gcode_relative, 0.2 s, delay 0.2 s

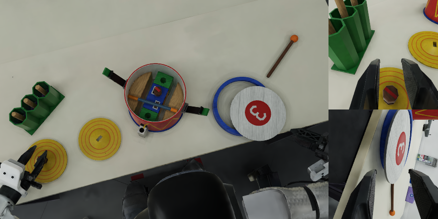R 131 -330 54, 63 64 -45, 33 30 89, 36. L 240 310 77, 73 -57 -38, -62 -78 -2, 24. Camera 86 30 932, 21 -5 -98, -24 -97 0

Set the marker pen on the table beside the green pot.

T1 G91 G1 X7.9 Y8.0 Z4.7 A-1.9 B1.7 C4.3 S35.7
T2 G91 G1 X11.9 Y-15.8 Z6.8 A1.8 B-0.3 C-4.8 S24.0
